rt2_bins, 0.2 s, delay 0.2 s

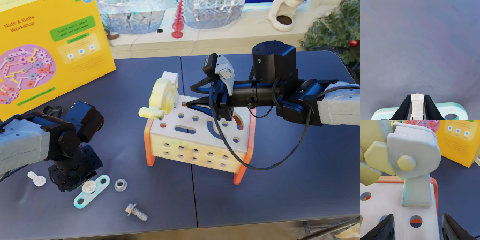R 371 -11 188, 33 87 -36, 94 -33 5, 46. L 267 280 26, 6 10 -99, 55 -83 -5, 12. Camera 15 71 631, 55 -8 -83, -12 -99 1

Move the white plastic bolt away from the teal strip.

0 128 128 128 128 128 128 137 143 131 125 130 123 130 255
